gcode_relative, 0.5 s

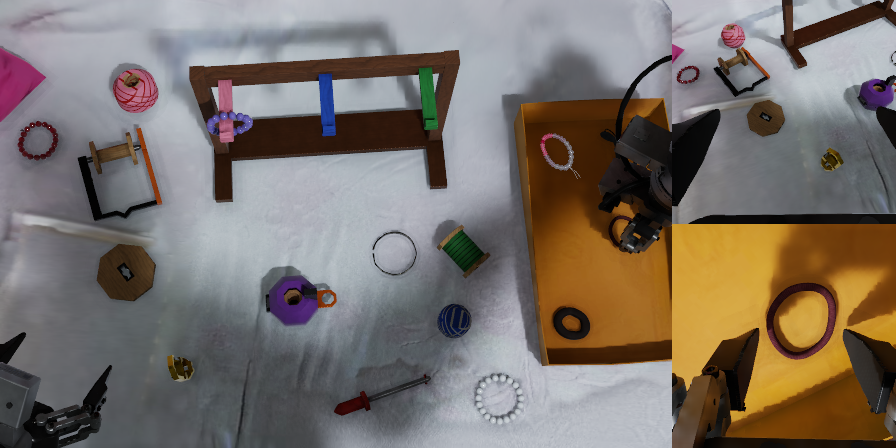R 562 -344 27, 0 0 -100, 87 -50 0, 57. L 304 332 278, 80 -21 -57, -29 -96 -4, 98. Camera 146 40 1229, 32 2 -95, 7 -100 0

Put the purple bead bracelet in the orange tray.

T1 G91 G1 X0.3 Y4.5 Z50.0 A0.4 B-0.6 C-0.5 S78.1
